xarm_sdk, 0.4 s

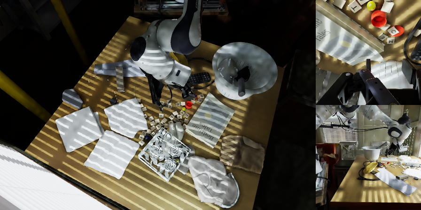R 712 -17 110, -4 60 -80, -99 -16 -6, 53. Camera 1143 -170 834, -45 1 -89, 1 100 0
arm.set_servo_cartesian([711.8, -17.4, 110.1, -175.5, 36.4, -78.1])
arm.set_gripper_position(514)

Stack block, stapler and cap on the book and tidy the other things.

arm.set_servo_cartesian([727.5, -27.0, 88.8, -178.3, 42.6, -84.8])
arm.set_gripper_position(505)
